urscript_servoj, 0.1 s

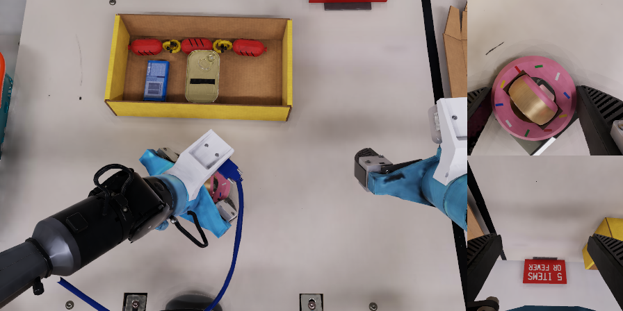R joints 4 61 -43 0 44 1, 275 -266 288, 54 4 -84, -7 100 0, 95. L joints -47 96 -52 1 28 -3, 257 23 168, 28 -27 -92, -70 -71 0, 79. Camera 122 -29 834, 27 1 -96, 0 -100 -1
servoj([0.0636, 1.0580, -0.7499, -0.0004, 0.7729, 0.0092]) # right
rq_move(2) # right
servoj([-0.8261, 1.6836, -0.9009, 0.0242, 0.4828, -0.0588]) # left
rq_move(44) # left

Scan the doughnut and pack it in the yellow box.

rq_move(0) # right
servoj([-0.8331, 1.6391, -0.9269, 0.0256, 0.5323, -0.0594]) # left
rq_move(152) # left
